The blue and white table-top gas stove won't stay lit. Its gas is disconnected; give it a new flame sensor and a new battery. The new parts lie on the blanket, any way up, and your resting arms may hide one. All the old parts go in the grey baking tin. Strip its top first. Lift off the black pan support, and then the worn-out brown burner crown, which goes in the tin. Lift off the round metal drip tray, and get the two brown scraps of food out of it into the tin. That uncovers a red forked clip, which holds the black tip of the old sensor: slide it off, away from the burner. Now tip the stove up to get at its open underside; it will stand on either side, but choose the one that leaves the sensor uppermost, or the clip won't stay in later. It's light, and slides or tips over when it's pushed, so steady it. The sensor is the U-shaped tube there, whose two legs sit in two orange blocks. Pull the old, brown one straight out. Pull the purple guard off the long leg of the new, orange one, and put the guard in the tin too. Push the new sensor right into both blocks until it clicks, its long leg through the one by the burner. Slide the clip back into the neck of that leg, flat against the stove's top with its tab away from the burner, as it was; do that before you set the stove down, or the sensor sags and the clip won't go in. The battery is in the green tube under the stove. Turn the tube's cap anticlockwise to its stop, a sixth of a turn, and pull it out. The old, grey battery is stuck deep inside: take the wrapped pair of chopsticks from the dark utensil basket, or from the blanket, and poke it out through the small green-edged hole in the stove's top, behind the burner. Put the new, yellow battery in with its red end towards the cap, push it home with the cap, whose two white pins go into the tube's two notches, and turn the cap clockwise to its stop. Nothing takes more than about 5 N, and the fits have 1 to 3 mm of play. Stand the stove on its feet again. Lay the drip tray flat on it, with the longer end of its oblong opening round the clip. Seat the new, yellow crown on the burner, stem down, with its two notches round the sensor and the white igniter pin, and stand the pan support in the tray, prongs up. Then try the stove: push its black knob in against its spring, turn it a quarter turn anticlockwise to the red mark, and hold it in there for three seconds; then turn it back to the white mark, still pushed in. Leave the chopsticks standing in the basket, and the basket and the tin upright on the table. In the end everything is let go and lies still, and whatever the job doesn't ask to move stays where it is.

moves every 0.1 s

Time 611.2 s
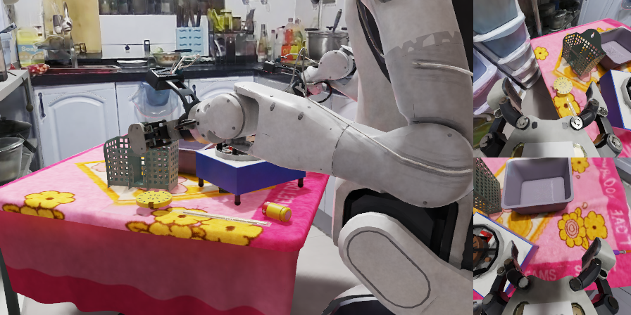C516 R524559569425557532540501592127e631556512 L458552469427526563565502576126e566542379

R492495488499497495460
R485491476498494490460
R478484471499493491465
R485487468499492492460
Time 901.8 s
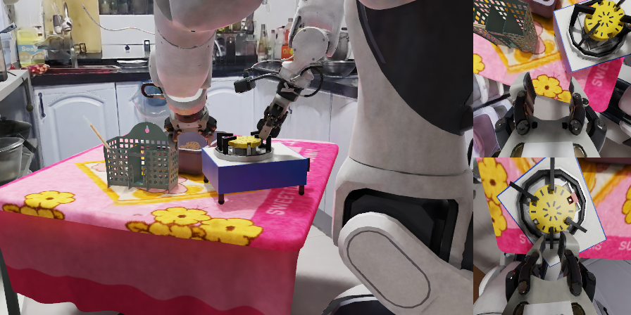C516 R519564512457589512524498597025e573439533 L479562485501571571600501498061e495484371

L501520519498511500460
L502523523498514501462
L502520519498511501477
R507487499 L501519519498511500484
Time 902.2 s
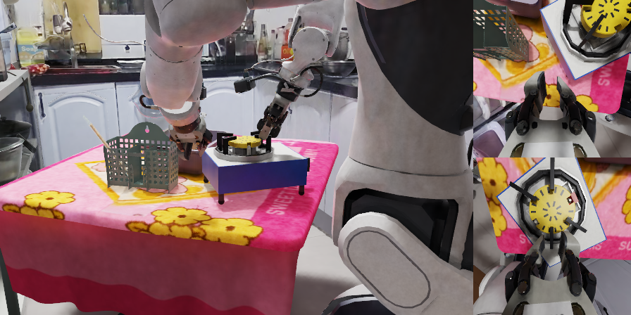C516 R519564512457589512524498597027e574438533 L480570493513573568598502480016e490489382

R514473497 L502522522497514500491
R513473496499500500500 L502520520498511500495
R512481503494500499500 L501520521498511501491e497516533
R514486510490501498500 L502524523497514501491
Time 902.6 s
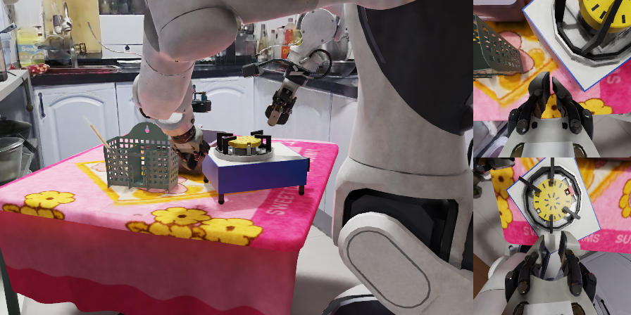C516 R525555512458590507523503597027e584432536 L482579501525575561592501461001e488494395

R512490512492502499500 L502518521499511500500
R513495516489502498507 L499508510499504500500
R516498522483501496507 L498503502
R518499528482503496508
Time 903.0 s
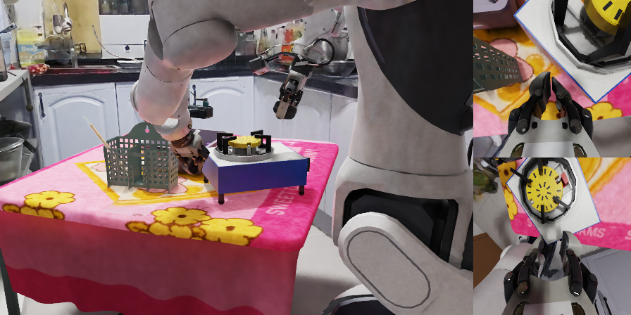C516 R531553518462592489524522595033e596432547 L482582504529576558589500455000e488496403

R517499528482504497505
R518500524483505500506
R518501522484506502500
R521502516484506503506
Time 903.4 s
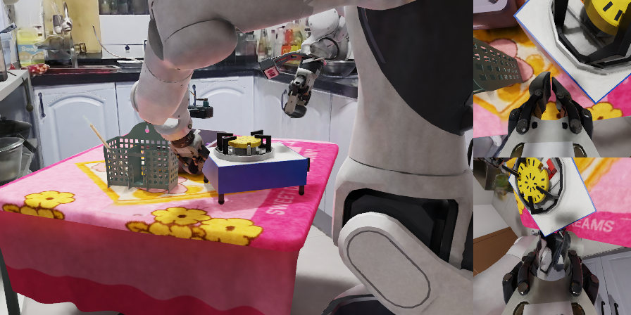C516 R538553527460586468528545585040e611437559 L482582505529576558589500455000e488496403

R521503514484507505500
R524504510485508508506
R525505507485509509500
R523507503485510509506
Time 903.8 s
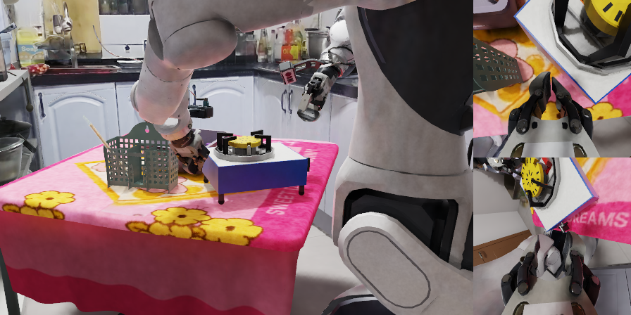C516 R547554531446571456529565570047e626445567 L482582505529576558589500455000e488496403

R521509502486511510500
R518511499486511510505
R516514498486510510500 Le498495502
R512518497486510510500 Le498494502
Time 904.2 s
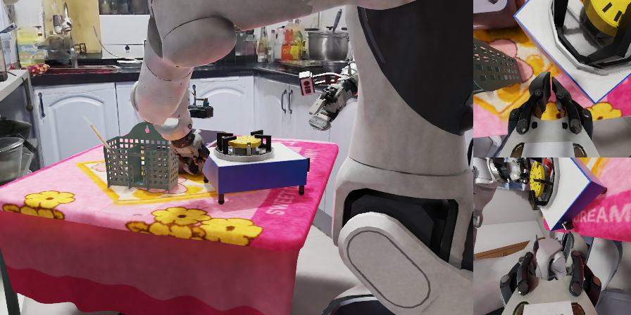C516 R553558530429552453525582552051e638459572 L482582505529576558589500455000e488496403

R509521495486511509500
R506523492486511509500
R503525491486511510500
R500525491486511510500
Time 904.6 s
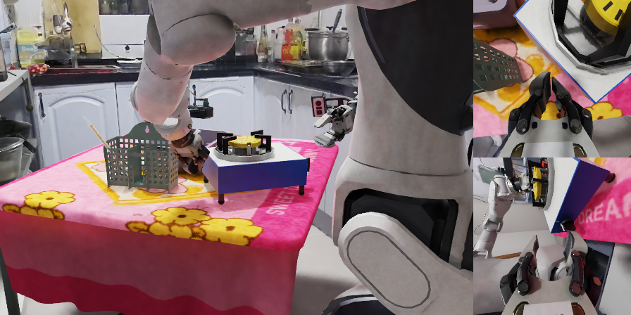C516 R555568527416531455518593531052e651484571 L482582505529576558589500455000e488495404

R499525492486511510500
R498522495488512510500
R496518498490511509500
R497515497492507507500
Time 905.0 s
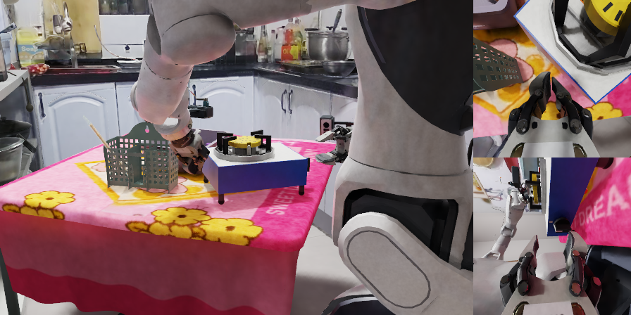C516 R555576524408513464508599514052e669513553 L482582505529576558589500455000e488495404

R498509498496504504500
R499507498497503503500
R499506497496504504500
R500508496496503503500
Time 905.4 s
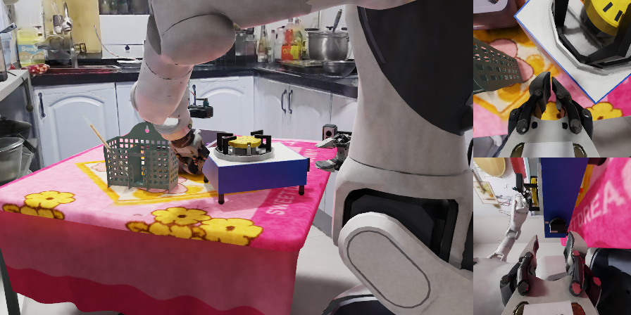C516 R555580523405506468504600508052e670520547 L482582505529576558589500455000e488495404

R499507497496503503500
R498506498496503503500
R499506497496502503500
R499506498497502503500
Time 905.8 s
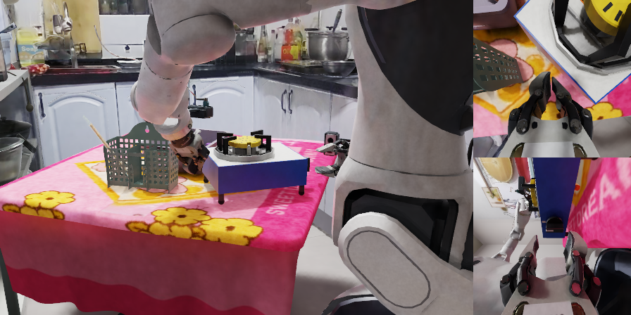C516 R555582522404501471500600503052e670525543 L482582505529576558589500455000e488495404

R499504499498502501500e502510485 Le498495502
Re503506489 Le498495502
hold
hold
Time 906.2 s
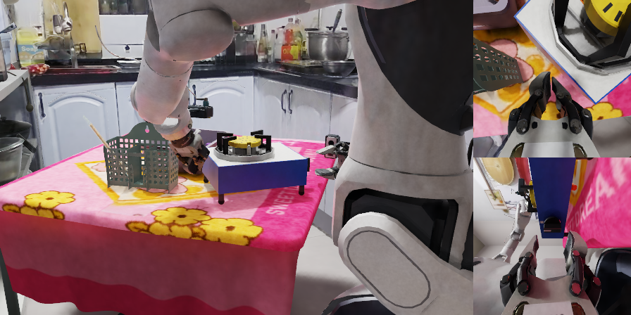C516 R555583522404500472500600502052e670527539 L482582505529576558589500455000e487494404

hold
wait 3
R494500498 L504506500
R488501497 L506511500
R487500497 L508513499
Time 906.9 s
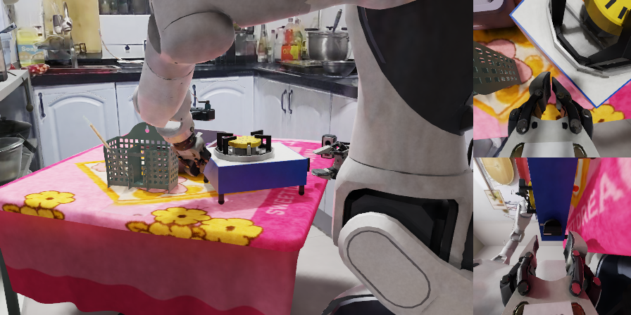C516 R552583521404500472499600502052e669529538 L483585505529576559589501455000e487495405

R493500498 L505509499
R495501498 L504504499
R494501498e499507491 L503502500
R493501498e498507491 L504501500
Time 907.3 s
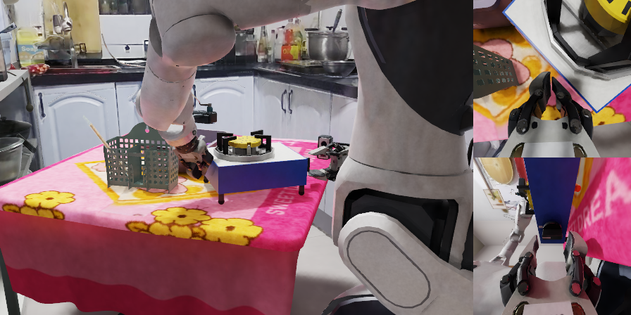C516 R549583520404500472499600501052e668531536 L484586505529576559589501455000e488496405

R493500501 L504501499
R493500500 L505501499
R494501499 L504502499
R497501499499500500460 L502502498
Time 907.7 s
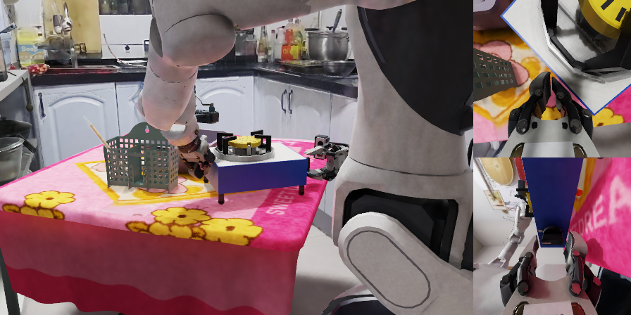C516 R547583520404500472499600501046e668533535 L485586506529576559589501455000e488496405

R499501499500500500460 L501502498
R500500499500501500460 L502502498
R499500500500500500460 L501502498
R500500500499500500460 L501502498
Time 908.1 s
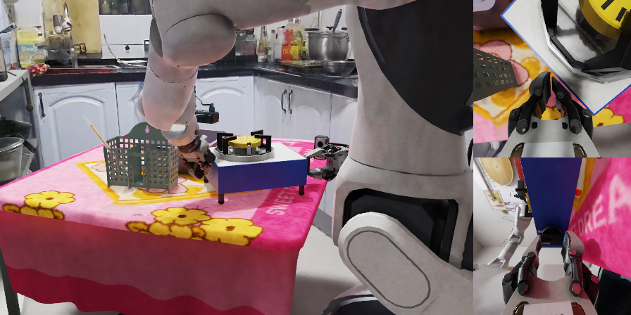C516 R547583520404500473499600501040e667533535 L485586506529576559589501455000e488496405

L501502498
L501502498
L501502498
L501501499
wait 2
R497500499
R494500498
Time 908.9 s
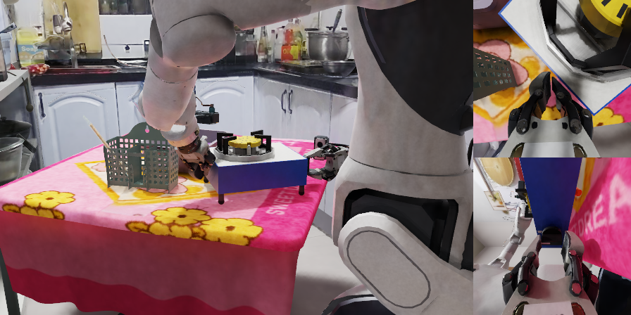C516 R546583519404500473499600501040e667533535 L485586505529576558589501455000e488496405

R495500498
R495500498
R494500498
R494500498
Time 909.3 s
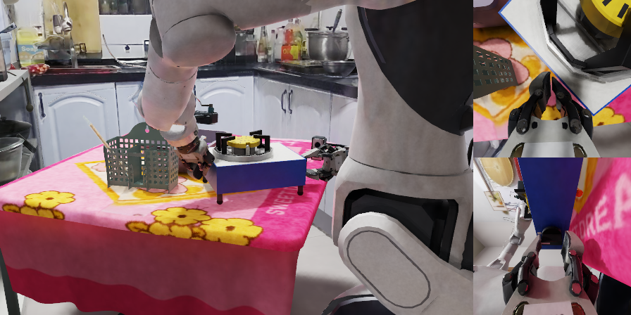C516 R545583519404499473499600501040e666534534 L484586505528576558590501456000e488496405

R496500499 L504500500
R497500500 L505500501
L505500501
L506500501
L506500501
L506500501
L506500501
L506500501
L506500501
L506500501
L506500501
L506500501
L506500501
R498500500518500505490 L506500501
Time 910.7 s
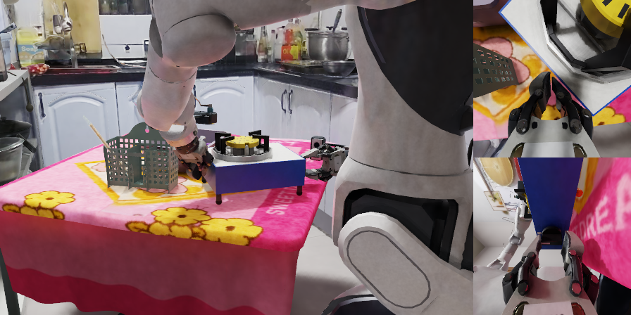C516 R544583519404499472497600507040e666535533 L484586505528576559590501456000e488496405

R498500500536500510490 L506500501
R499500500540501512490 L506500501
R499500500539501512490 L506500501
R499500501539501511490 L507500501
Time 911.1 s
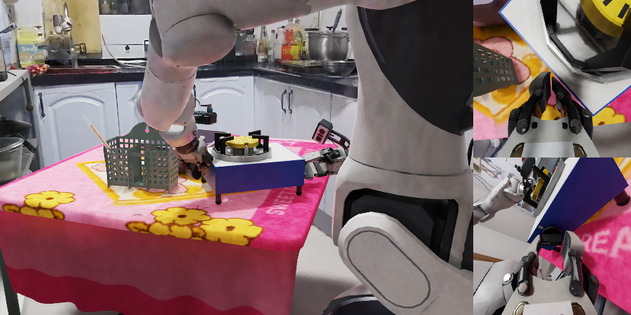C516 R544583518404499472481577561040e667537527 L484586505527576559590501456000e488496404

R499501501540501511490 L507500502
R499501501540501511490e501502493 L507500502
R499501501540501511490e500499501 L507500502
R499501501540500511490 L507500502
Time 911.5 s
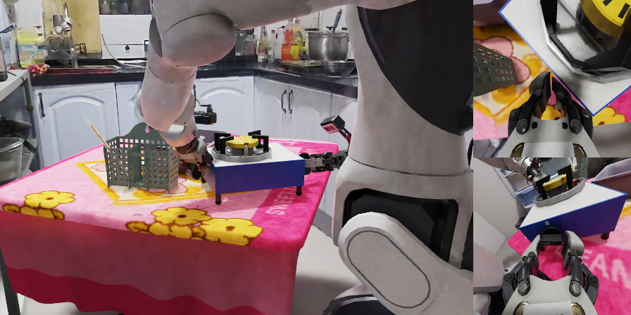C516 R544583518404499472472524593040e668538523 L484586505527576559590501456000e488496404

R499501501540501511490 L507500502
R499502502523501506490 L507500502
R499502502506500501490 L507500502
R499501502 L507500502
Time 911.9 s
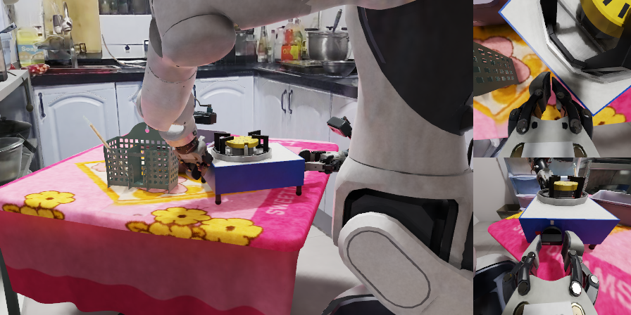C516 R544583517404499472472496596040e668538523 L484586505527576559590501456000e488496404

R499501502 L507500502
R499502502 L507500502
R499502502 L507500502
R499501502 L507500502
R500501501 L507500502
R500502501 L507500502
R499502502 L507500502
R499501502 L507500502
R500501502 L507500502
R500502501 L507500502
R499502501 L507500502
R499501502 L507500502
R500501502 L507500502
R500502501 L507500502
R499502501 L507500502
R499501502 L507500502
R500501502 L507500502
R500502501 L507500502
R499502501 L507500502
R499501502 L507500502
R500501502 L507500502
R500502501 L507500502
R499502501 L507500502
R499501502 L507500502
R500501502 L507500502
R500502501 L507500502
R499502501 L507500502
R499501502 L507500502
R500501502 L507500502
R500502501 L507500502
R499502501 L507500502
R499501502 L507500502
R500501502 L507500502
R500502501 L507500502
R499502501 L507500502
R499501502 L507500502
R500501502 L507500502
R500502501 L507500502
R499502501 L507500502
R499501502 L507500502
R500501502 L507500502
R500502501 L507500502
R499502501 L507500502
R499501502483501495490 L507500502
R500501502465501489490 L507500502
R500502501460500488490 L507500502
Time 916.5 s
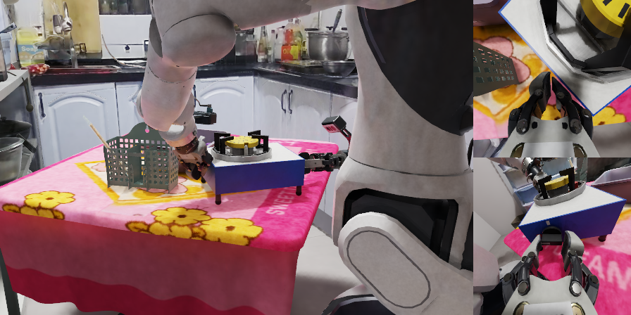C516 R544583518404499472473532591040e668538523 L484586505527576559590501456000e488496404

R500502501461500488490 L507500502
R500502501461500488490e499496516 L507500502
R500502500461499488490e498493525 L507500502
R500501499461498488490 L507500502
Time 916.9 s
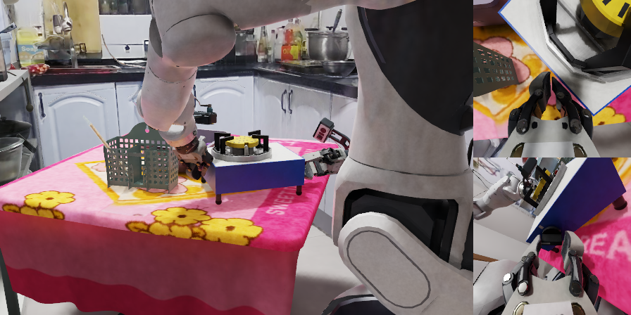C516 R544583519404499474484583553040e667537528 L484586505527576559590501456000e488496404

R499501498461499488490 L507500501
R499501498461499488490 L507500501
R500501498460498488490 L506500501
R500500497478498493490 L506500501
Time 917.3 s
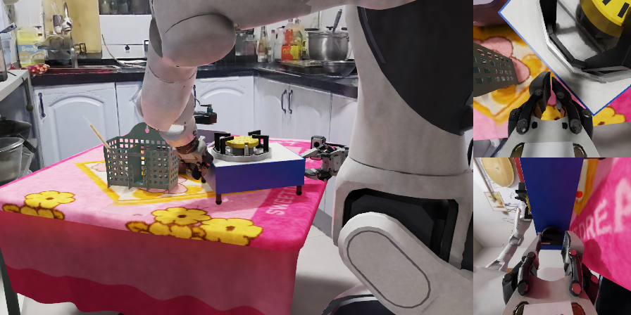C516 R544583519404499474499600500040e666534536 L484586505527576558590501456000e488496404

R499500497497499499490 L506500501
R499500498 L506500501
R499500498 L506500501
R499500498 L506500501
R499500498 L506500501
R499500498 L506500501
R499500498 L506500501
R499500498 L506500501
R499500498 L506500501
R499500498 L506500501
R499500498 L506500501
R499500498 L506500501
R502500499 L506500501
R505500499 L506500501
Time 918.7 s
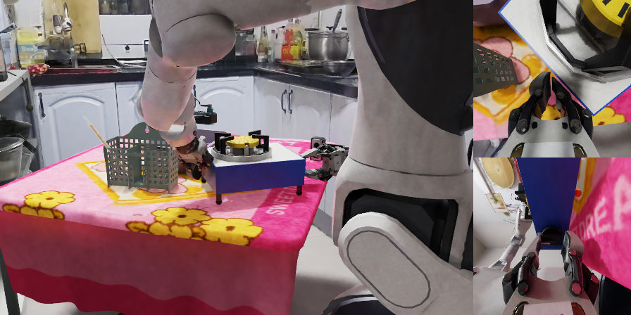C516 R544583519404499474500600499040e666534536 L484586505528576558590501456000e488496405

R507500500 L506500501
R507500501 L504500501
R505500501 L502500501
R503500501500499500516
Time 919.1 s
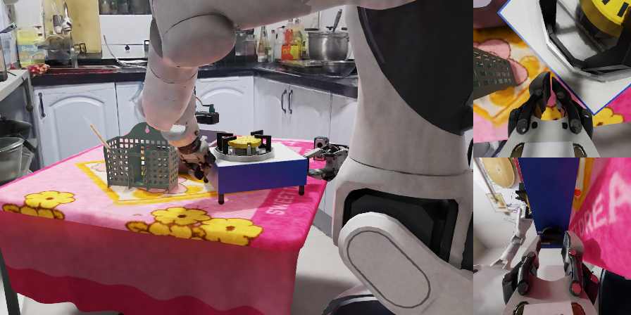C516 R547583519404499473500600498041e667533537 L485586505529576558589500455000e488496405

R501500500500499500516
R500500500500500500514
hold
hold
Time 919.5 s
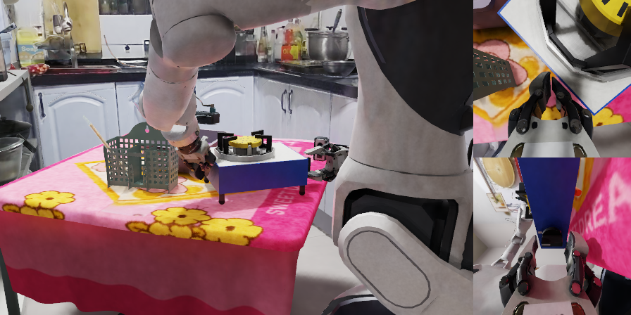C516 R547583520404499473500600498055e667532537 L486586505529576558589500455000e488495405

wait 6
R512500504 L493486498
R523500507 L487472497
R523502507 L483470498
R521498505 L486469498501499502517
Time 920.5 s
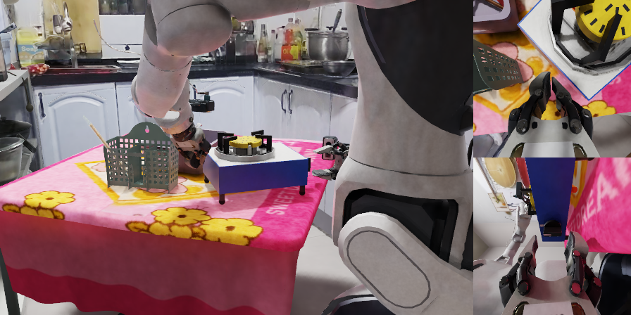C516 R554583522404499473499600498055e670528539 L483578504530576558589499455002e487491402

R522495506 L491466498500499501517
R521494506 L491464499501499501513
R512497503e509493495 L492477500
R513484503e513483499 L495468499500500501524
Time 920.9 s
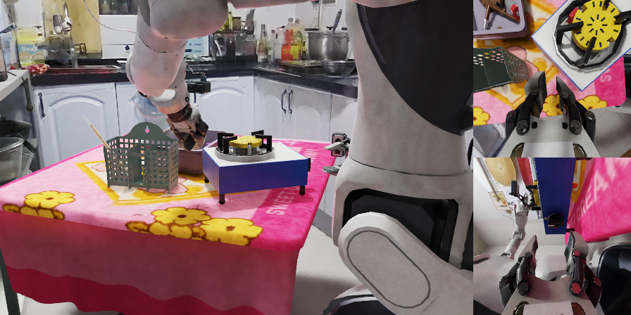C516 R561580523404499473500600498055e673522541 L482566504530575559590499455021e486486399

R517468507 L497451499500500501524
R512478504 L494462502501500502515
R505494498 L495486501
L497499498e501504497
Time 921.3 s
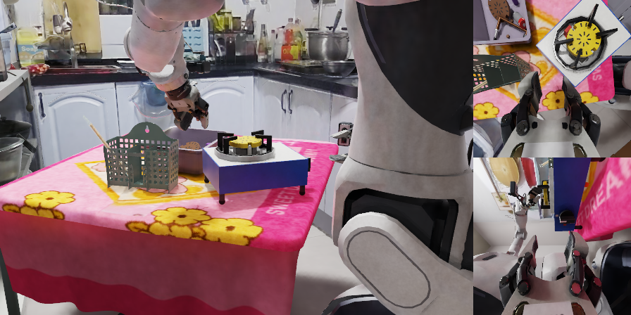C516 R565574525404499473500600498055e676515544 L481555504530575559589500455040e486481397

L497499499e501504497
L497499499
L496500499
L496500499
L496499499
L496499499
L496499499
L496499499
L496499499
L497500499
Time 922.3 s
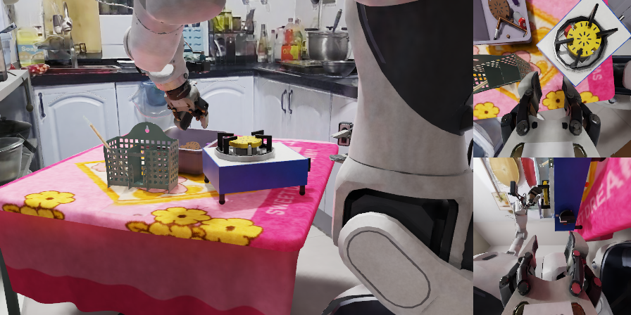C516 R565574525404499473500600498055e676514544 L481555504530575559589500455040e486482396

L498500499
hold
hold
hold
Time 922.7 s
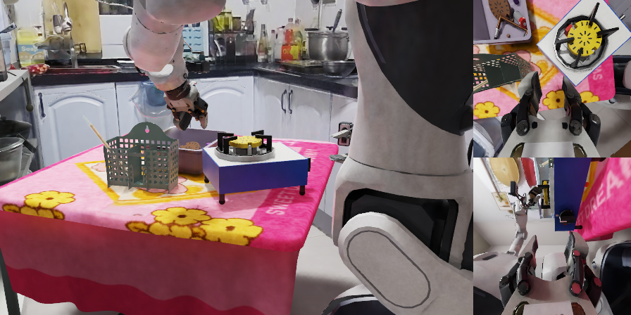C516 R565574525404499473500600498055e676514544 L481555504529576559589500455040e486482396

hold
hold
hold
hold
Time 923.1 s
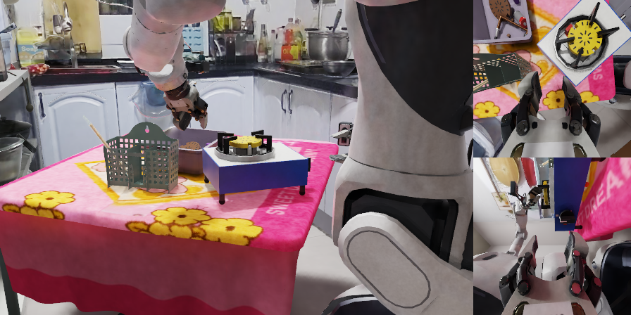C516 R565574525404499473500600498055e676514544 L481555504529576559589500455040e486482396

hold
hold
hold
hold
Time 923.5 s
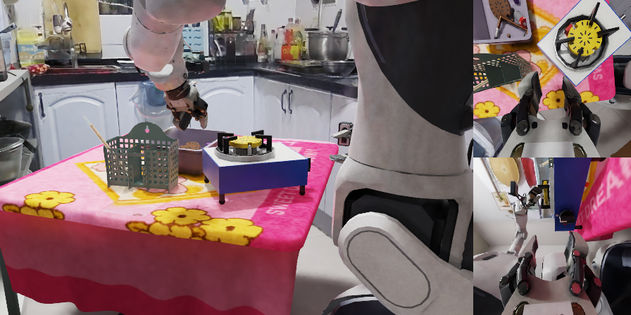C516 R565574525404499473500600498055e676514544 L481555504529576559589500455040e486482396

done
